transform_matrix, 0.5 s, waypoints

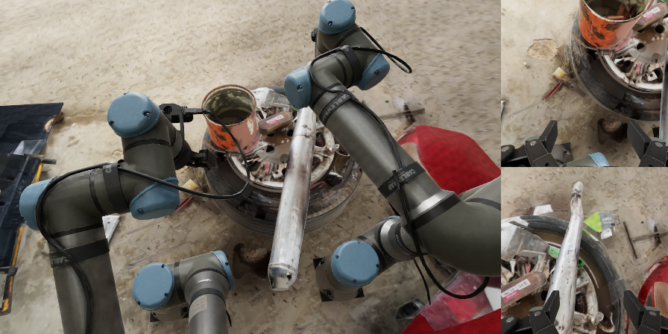R 503 -279 391, 31 -20 -93, -14 -98 16, 81. L 240 137 410, 26 -12 -96, -14 -99 9, 88. Camera -160 11 1053, 51 -3 -86, -10 -99 -2
right matrix: 0.940 -0.145 0.310 0.503 -0.086 -0.977 -0.196 -0.279 0.331 0.158 -0.930 0.391; gripper: 0.081
left matrix: 0.955 -0.138 0.261 0.240 -0.109 -0.986 -0.124 0.137 0.274 0.090 -0.957 0.410; gripper: 0.088

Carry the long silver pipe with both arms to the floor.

right matrix: 0.952 -0.263 0.155 0.611 -0.189 -0.907 -0.376 -0.240 0.240 0.329 -0.914 0.350
left matrix: 0.967 -0.254 0.022 0.130 -0.241 -0.937 -0.252 -0.027 0.084 0.238 -0.968 0.374
